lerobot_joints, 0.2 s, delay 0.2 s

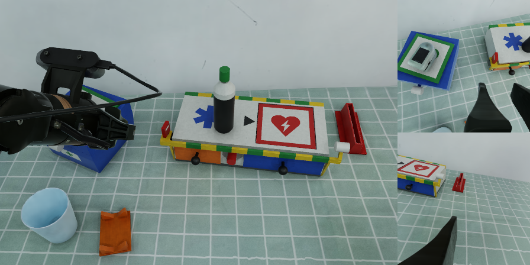R joints 1 2 -2 -10 24 -4, 170 -309 154, 95 -7 -30, -2 -99 17, 100. L joints -18 81 -56 1 29 -6, 356 175 193, 64 -21 -74, -29 -96 2, 36. Camera 10 22 557, 66 3 -75, 0 -100 -4
{"right_j1.pos": 1.2, "right_j2.pos": 2.3, "right_j3.pos": -1.6, "right_j4.pos": -10.1, "right_j5.pos": 23.9, "right_j6.pos": -3.9, "right_grip.pos": 100, "left_j1.pos": -18.0, "left_j2.pos": 80.6, "left_j3.pos": -55.6, "left_j4.pos": 1.2, "left_j5.pos": 29.0, "left_j6.pos": -5.8, "left_grip.pos": 36}

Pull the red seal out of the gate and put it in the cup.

{"right_j1.pos": 1.2, "right_j2.pos": 2.3, "right_j3.pos": -1.6, "right_j4.pos": -10.1, "right_j5.pos": 23.9, "right_j6.pos": -3.9, "right_grip.pos": 100, "left_j1.pos": -21.3, "left_j2.pos": 93.1, "left_j3.pos": -65.1, "left_j4.pos": 3.0, "left_j5.pos": 30.2, "left_j6.pos": -8.2, "left_grip.pos": 36}
